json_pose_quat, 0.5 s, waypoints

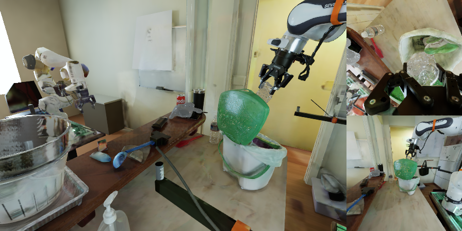R 440 -261 428, 30 4 -95, -85 47 -25, 60. Camera 259 590 580, 61 -72 -34, -76 -65 0
{"arm": {"position": [0.440, -0.261, 0.428], "rotation": [0.141, -0.513, 0.845, -0.062], "gripper": 0.060}}

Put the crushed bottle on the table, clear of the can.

{"arm": {"position": [0.288, -0.103, 0.417], "rotation": [0.050, -0.454, 0.889, 0.027], "gripper": 0.021}}
